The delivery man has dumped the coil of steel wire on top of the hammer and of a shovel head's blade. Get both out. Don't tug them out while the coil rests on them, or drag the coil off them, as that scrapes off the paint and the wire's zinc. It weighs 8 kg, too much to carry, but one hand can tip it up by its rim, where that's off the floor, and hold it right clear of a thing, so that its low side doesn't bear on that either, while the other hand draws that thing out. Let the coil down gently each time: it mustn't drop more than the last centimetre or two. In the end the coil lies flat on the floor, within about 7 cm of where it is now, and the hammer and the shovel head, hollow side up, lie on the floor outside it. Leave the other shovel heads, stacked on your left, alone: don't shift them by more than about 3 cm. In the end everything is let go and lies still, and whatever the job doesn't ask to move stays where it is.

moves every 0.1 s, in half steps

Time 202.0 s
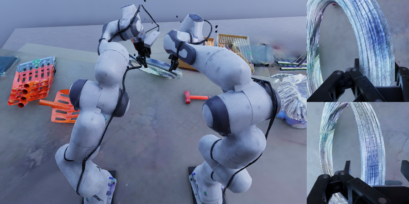C556 R521691446474595517498516401084e563610320 L488692451527595484459496409050e447632345

R474582512498498506500 L511488519507494497490
R476566511497498508494 L511486519507494497490
R479554510498498506494 L511486519507494497490
R486540508500500504489 L511486519507494497490
R491530504501500503494 L511488519507494497490
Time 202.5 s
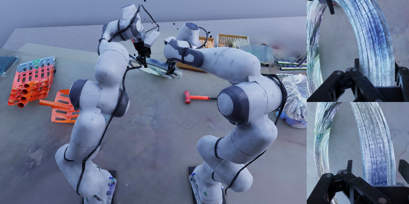C556 R517701448471595515498515401075e575612329 L488692451527595484459496409050e447632345

R497520501502500501460 L511486519507494497490
R503512499503502499460 L511486519507494497490
R506508499502502497460 L511486519507494497490
R506508499502502497460 L511488519507494497490
R506506502504502498460 L513488518507494497490
